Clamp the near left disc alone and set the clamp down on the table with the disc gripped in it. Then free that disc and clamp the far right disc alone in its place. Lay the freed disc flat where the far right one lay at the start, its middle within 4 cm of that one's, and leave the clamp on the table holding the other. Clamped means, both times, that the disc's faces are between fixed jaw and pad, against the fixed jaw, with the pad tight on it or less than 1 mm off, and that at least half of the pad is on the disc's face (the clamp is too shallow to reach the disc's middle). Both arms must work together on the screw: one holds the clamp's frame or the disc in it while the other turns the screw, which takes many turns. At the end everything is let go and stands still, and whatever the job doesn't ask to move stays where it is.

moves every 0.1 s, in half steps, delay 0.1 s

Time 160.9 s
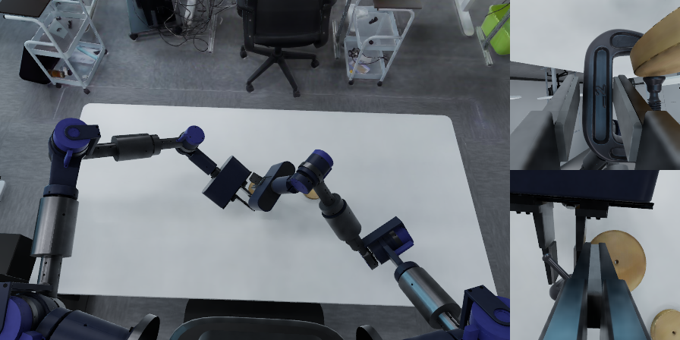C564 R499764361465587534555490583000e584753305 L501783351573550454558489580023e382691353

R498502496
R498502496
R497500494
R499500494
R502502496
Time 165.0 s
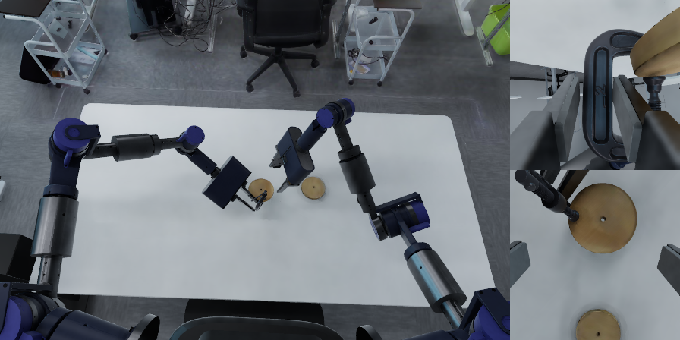C564 R516767370463592485476506597090e589738321 L501783351573550454558489580023e382691353

R496528504498492500500
R498526504498492498500
R498526504498492498500
R497526506500492500500e484500495
R497526506500490500500e482500496
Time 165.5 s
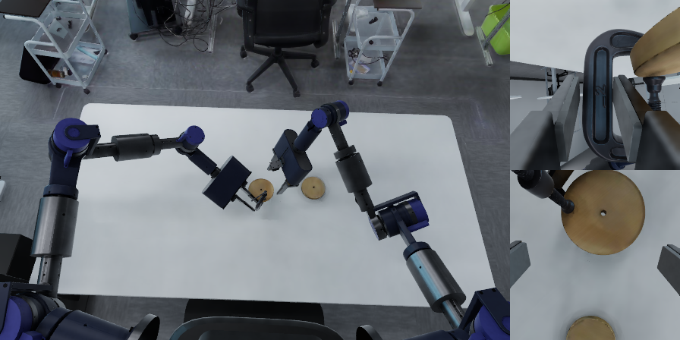C564 R516773371465592481469507595090e588737322 L501783351573550454558489580023e382691353

R494526505498492500500
R496528504498492498500
R497526506498492498500
R497524506498492500500
R498514502
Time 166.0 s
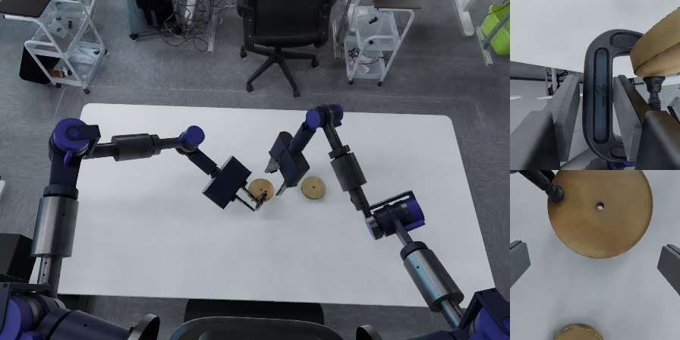C564 R515781372467591477462509592090e585736321 L501783351573550454558489580023e382691353

R498512500
R498516500500496500500e485502493
R498518500e483502493
R496516500
R498514500
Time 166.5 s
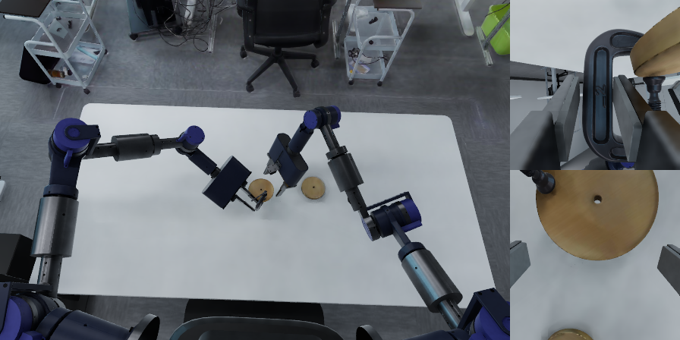C564 R514784373467591476459509591090e583736321 L501783351573550454558489580023e382691353

R500514498
R496510496
R494508497
R494506497
R494504497e484500495
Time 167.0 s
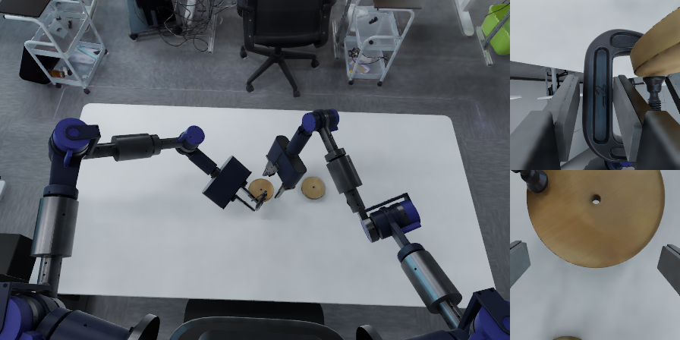C564 R513787372467591476459509591090e583737320 L501783351573550454558489580023e382691353

R492500497e481498494
R490500497
R492500497
R494500497
R496500498
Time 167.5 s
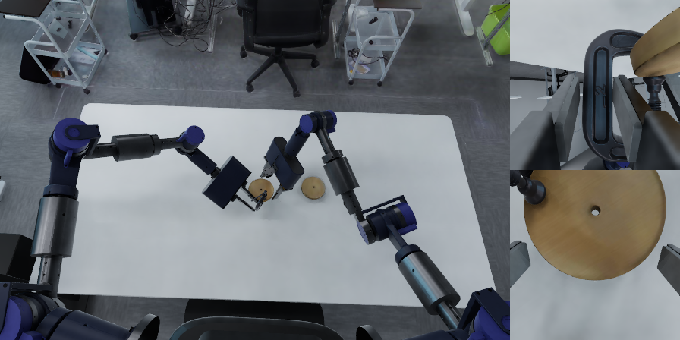C564 R511787371467591476459509591090e580737319 L501783351573550454558489580023e382691353

R496500498
R496500498
R496500498
R496500498
R496500498e486498495
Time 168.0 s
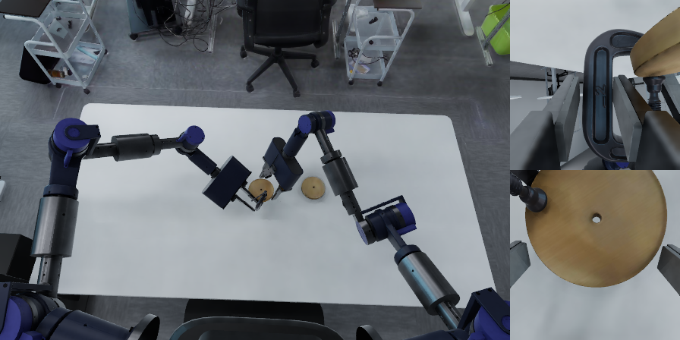C564 R510787371467591476458509591090e580737318 L501783351573550454558489580023e382691353

R494500499e484498495
R494500497
R496500496
R496500498
R496500498
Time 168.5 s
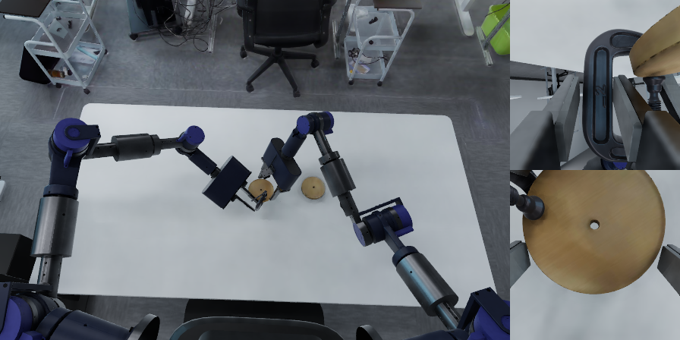C564 R509788370467591476459509591090e578738317 L501783351573550454558489580023e382691353

hold
hold
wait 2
R500500500500498500460
R500500500500498500460
R500500500500500500460
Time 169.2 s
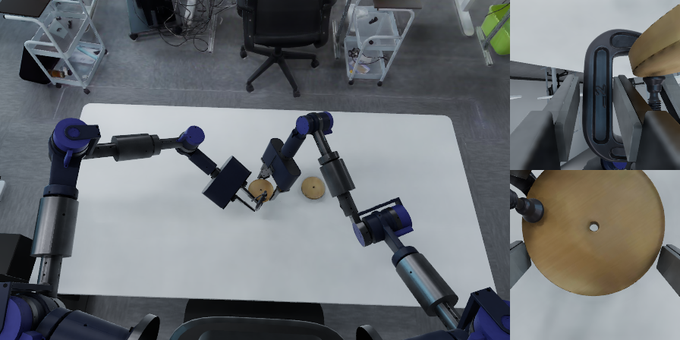C564 R509788370467591476459509591089e578738317 L501783351573550454558489580023e382691353

R500500500500500500460
R500500500500500500460
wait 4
R510502505
R521502510
R523502510
R527502512
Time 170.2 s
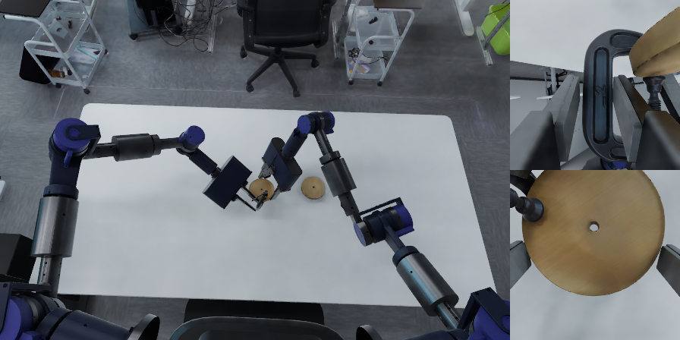C564 R510787371467591476458509590089e578738318 L501782351574550454558488581023e382691353

R529502514
R527502514
R523502510
R521506506
R520510504502502500490e503510492
